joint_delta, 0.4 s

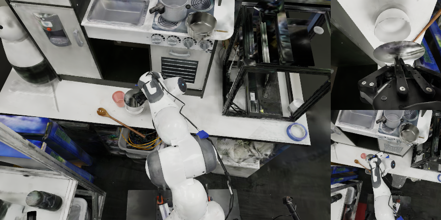R joints 20 17 -7 -116 71 137 -109, 632 255 156, 24 69 -69, -93 36 3, 4. Camera -42 100 1296, 46 0 -89, -1 -100 0

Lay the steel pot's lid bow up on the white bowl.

R506512502501513525483496
